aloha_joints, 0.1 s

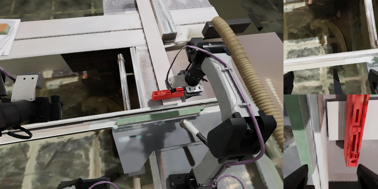R joints 1 113 107 -85 1 -94, 366 -225 143, -2 -1 -100, 100 9 -2, 60. L joints 13 73 91 -79 6 11, 271 277 278, 49 1 -87, 1 -100 -1, 89. Camera 94 5 708, 42 -6 -90, -7 -100 3
[0.232, 1.278, 1.585, -1.380, 0.101, 0.198, 0.99, 0.018, 1.968, 1.868, -1.492, 0.009, -1.644, 0.67]

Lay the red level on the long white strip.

done
